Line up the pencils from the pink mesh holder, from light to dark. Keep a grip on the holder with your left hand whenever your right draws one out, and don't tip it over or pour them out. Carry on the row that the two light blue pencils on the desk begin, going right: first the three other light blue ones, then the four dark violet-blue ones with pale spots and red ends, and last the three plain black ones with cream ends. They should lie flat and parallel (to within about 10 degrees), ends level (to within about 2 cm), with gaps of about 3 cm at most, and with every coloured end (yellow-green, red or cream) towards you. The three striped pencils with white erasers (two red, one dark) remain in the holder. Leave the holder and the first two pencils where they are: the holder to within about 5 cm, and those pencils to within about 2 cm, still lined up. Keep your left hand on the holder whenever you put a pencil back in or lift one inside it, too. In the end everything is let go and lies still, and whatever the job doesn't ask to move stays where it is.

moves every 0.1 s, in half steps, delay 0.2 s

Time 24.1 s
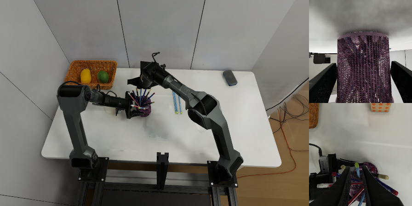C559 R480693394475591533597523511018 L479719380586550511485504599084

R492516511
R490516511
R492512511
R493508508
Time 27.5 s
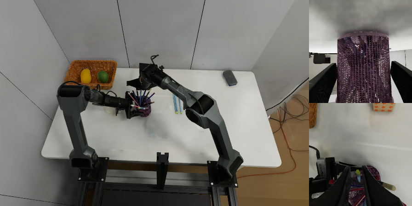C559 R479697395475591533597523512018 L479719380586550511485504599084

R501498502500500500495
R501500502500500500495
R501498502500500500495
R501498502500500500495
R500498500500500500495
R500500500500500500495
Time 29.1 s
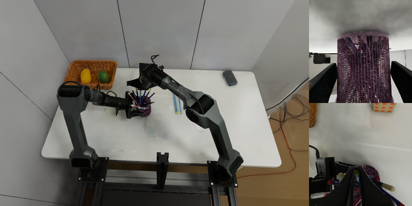C559 R479697396474591533596523514006 L479719380586550511485504599084

R523414529506480517500
R529406515506478517500
R539398499508482521500
R542386491511486523500
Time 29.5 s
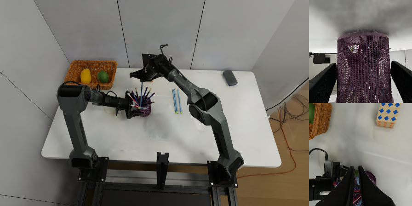C559 R482687402464587533592529524006 L479719381586550511485504599084

R545384492520494528500
R543386501527502533500
R545400516539512539500
R547410528547520542500
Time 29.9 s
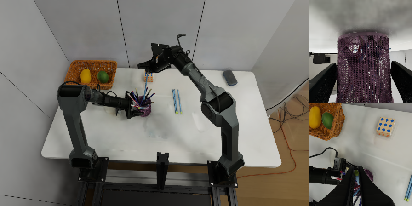C559 R491668402450578538586539533006 L479719381586550511485504599084

R576460537557528526500
R602504542564536509500
R626548535562538490500
R635568526556538477500
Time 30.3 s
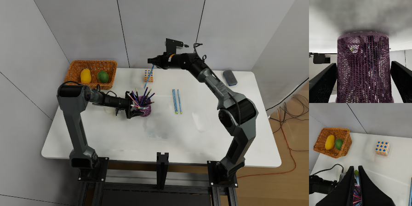C559 R500661406445558560583544534006 L479719381586550511485504599084

R635576512550538469500
R634578506548540466500
R620580500543542466500
R605582496537540466500
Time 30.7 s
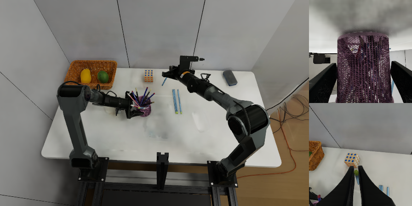C559 R524678408469541586595519525006 L479719381586550511485504599084

R564580495524532477500
R530576494516526488500
R508556476505514497500
R503542456496508502500
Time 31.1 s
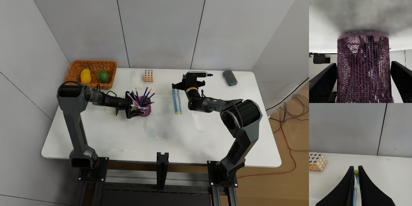C559 R537690408491531595600501509006 L479719381586550511485504599084

R503540443487504502500
R503548437483502502500
R504558434480500501500
R503564432478500500500
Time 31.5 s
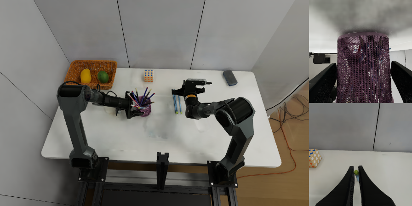C559 R538695402496529596600500504006 L479719381586550511485504599084

R502570435476500501500
R503576437474500501500
R504582440474502501500
R503586441473502500500
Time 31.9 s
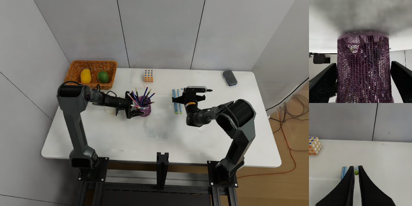C559 R539701392496535594600499505007 L479719381586550511485504599084

R503590447473502500500
R505592451473502500500
R503592456473500500500
R503592461475500499500
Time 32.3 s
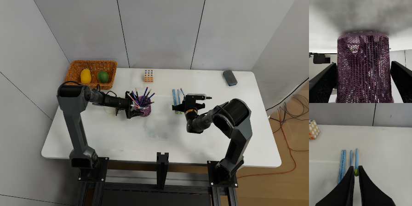C559 R539711385496544590600500505007 L479719381586550511485504599084

R501580470478500500500
R499570476482500500500
R500556482485500501500
R499546485488500499500
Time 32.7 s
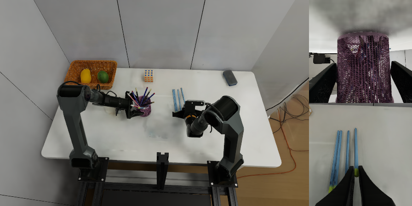C559 R540721381497552585600500504007 L479719381586550511485504599084

R499530489491500500500
R500520491494500501500
R498514492
R498514492
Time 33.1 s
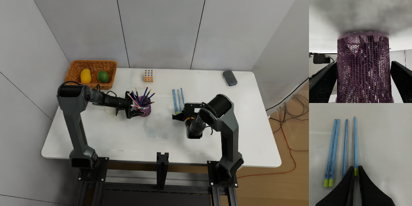C559 R540727380497555583600500504006 L479719381586550511485504599084

R498512492
R498512492
R498512492
R499512494
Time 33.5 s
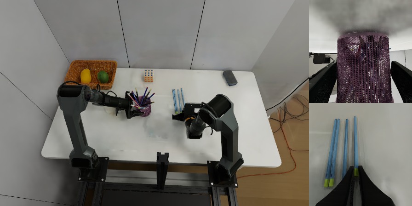C559 R540727380497556583600500504006 L479719381586550511485504599084

R499512494
R498512492
R498512492
R498512492
R499512494
R499512494
R499510494
R499510494
R501510493
R501510493
R501510493
R501510493
R499510494
R501510493
R502510495
R500508496
R500508496
R500506496
R500506496
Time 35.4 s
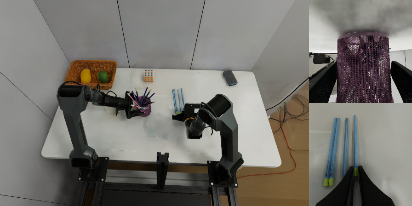C559 R540727379497556583600501504006 L479719381586550511485504599084

R502506490
R502506486
R502506481
R505504482
R506502488
R502498495
R502498499
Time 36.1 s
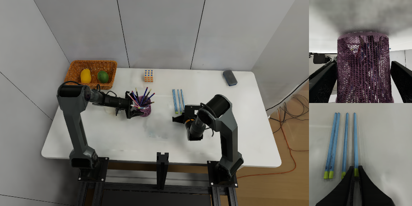C559 R540728377496558582600500505006 L479719381586550511485504599084

hold
R503496501
R503496501
R503496501
hold
R503496501
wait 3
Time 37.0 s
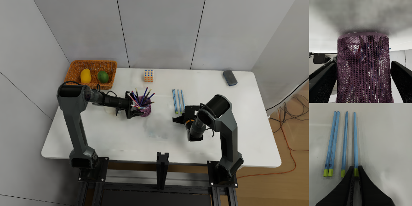C559 R540729376496558582600500505006 L479719381586550511485504599084

hold
hold
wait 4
R498498501500500500514
R498498501500500500512
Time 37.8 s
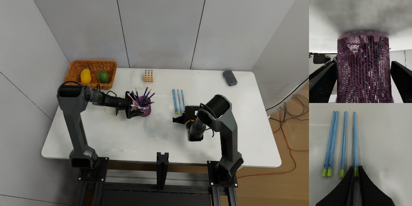C559 R540729376497558582600500504006 L479719381586550511485504599084

R498500501500500500507
hold
hold
hold
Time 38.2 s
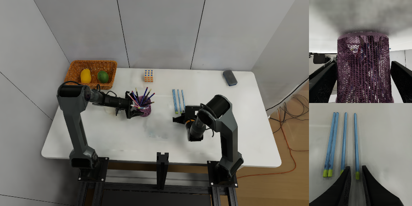C559 R540728376497557582600500504018 L479719381586550511485504599084

R498484501495488498500
R497466499490478498500
R473440491485454492500
R450424480482434486500
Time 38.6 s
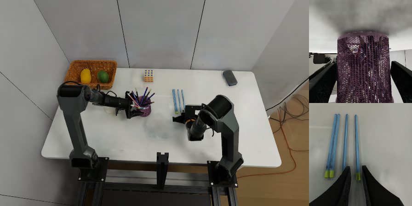C559 R540726377495557582600501506018 L479719381586550511485504599084

R415410468482418477500
R392400461484410472500
R384392454490412465500
R388392448495418458500
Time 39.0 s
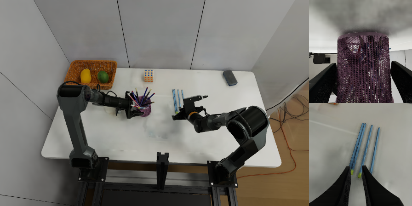C559 R531712374471564571592499539018 L479719381586550511485504599084

R389396440500426449500
R391398440503432443500
R388410443512442434500
R383426448518448427500
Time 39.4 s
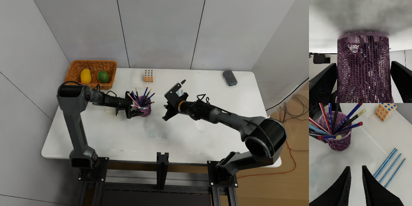C559 R507690366456575550558481579018 L479719381586550511485504599084

R389480467521460423500
R399522489522470421500
R433550508520482435500
R461556516517492447500
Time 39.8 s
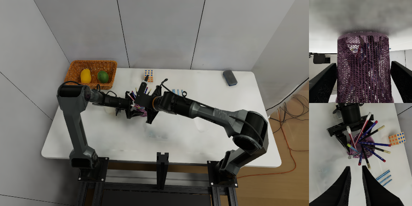C559 R487681359468582547525459588018 L479719381586550511485504599084

R488534517511498468500
R501512515507502483500
R507498510503502492500
R506494508
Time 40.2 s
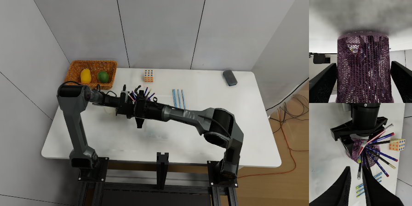C559 R479689360486585551507449586018 L479719381586550511485504599084

R506496508
R508498507
R508498507
R508498507
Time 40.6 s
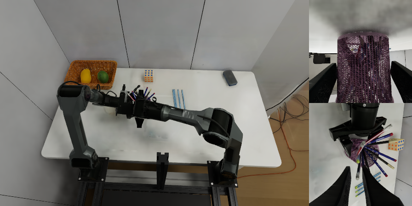C559 R479689360487585552507449586018 L479719381586550511485504599084

R508498507
R508498507
R508498507
R506500504
R504500503
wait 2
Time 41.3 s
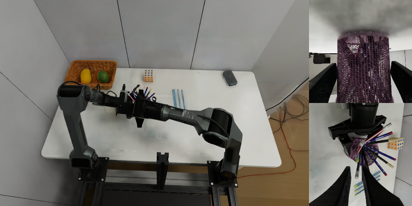C559 R479689361488585552507449586018 L479719381586550511485504599084

hold
R499512512
R497524521501498497500
R495534527
R492538530
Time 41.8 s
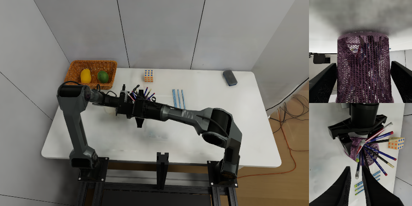C559 R480690361490585551506449586018 L479719381586550511485504599084

R491534527
R492530524
R496522515
R497514508
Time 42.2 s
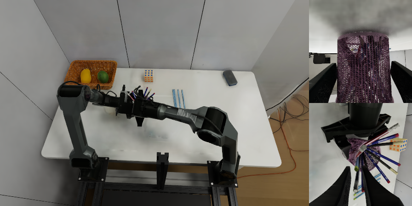C559 R479695365490585552505449586018 L479719381586550511485504599084

R500508504
R499506503
R499506503
R502504504
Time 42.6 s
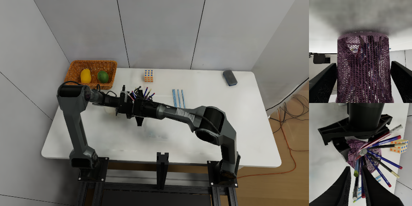C559 R478697366490585552504448586018 L479719381586550511485504599084

R501504502
R499504503
R499504503
R501504502
R501504502
R501506502
R499504503
R501504502
R501504502
R499504503
R499504503
R501504502
R499504503
R499504503
R501504502
R501504502
R499504503
R499504503
R501504502
R501504502498500501495
R499504503498500501495
R500504504498500501495
R499504503499500503495
R499502503499502503495
R498502501499502503495
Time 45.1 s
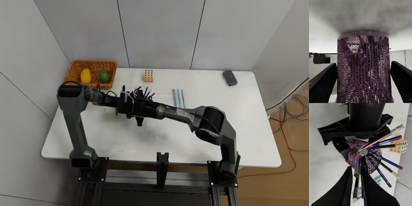C559 R479697366490585552504449586011 L479719381586550511485504599084

R498502501499500503495
R498502501499500503495
R499502503499500503495
R499502503499500503495
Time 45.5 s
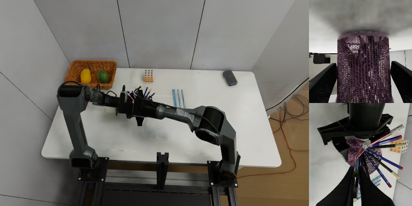C559 R479697366490585552504449586006 L479719381586550511485504599084

R498502501499500503508
hold
R494486492500504504500
R489468483501506506500
R485446469501508506500
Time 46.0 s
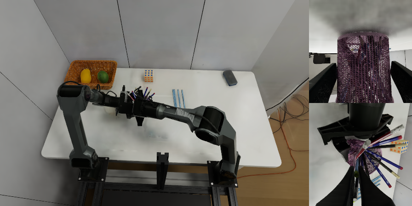C559 R479697366490585552504448586006 L479719381586550511485504599084

R480430459502506508500
R489412463503506510500
R499402476502508514500
R515396504502508521500
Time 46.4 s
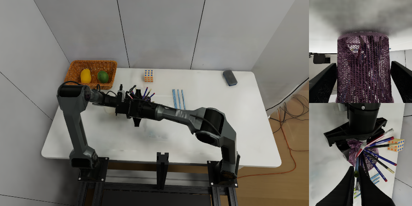C559 R476690362490584553507447585006 L479719381586550511485504599084

R526394525501506529500
R530396543498502541500
R531398554498500552500
R535410568500502564500
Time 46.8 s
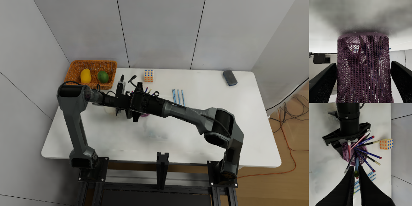C559 R478674363483582554516448584006 L479719381586550511485504599084

R542426577501504571500
R571462588501514571500
R594488594502524568500
R615520586502534559500
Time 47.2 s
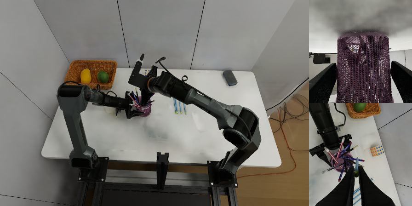C559 R486662375459573554535457584006 L479719381586550511485504599084

R626538577501542548500
R632554565501550539500
R635560559500554533500
R637566554501560529500
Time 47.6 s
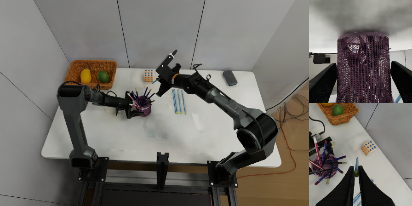C559 R505668388451561562560473575006 L479719381586550511485504599084

R640570550501564524500
R636574543499570521500
R633580540498574519500
R606580531494574521500
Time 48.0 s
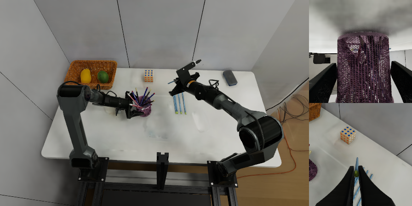C559 R529682395467556576586485549006 L479719381586550511485504599084

R581578521491572522500
R550566498493554519500
R528558480497538512500
R517552461499520507500
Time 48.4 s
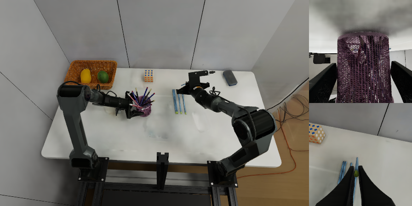C559 R541694399488557581598497517006 L479719381586550511485504599084

R514548451501510502500
R511550446
R511560441
R512566443
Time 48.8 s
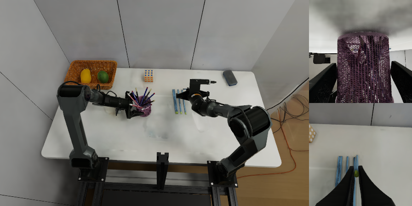C559 R543701394494557582600501506006 L479719381586550511485504599084

R510570446
R510574451
R510578453
R510580457
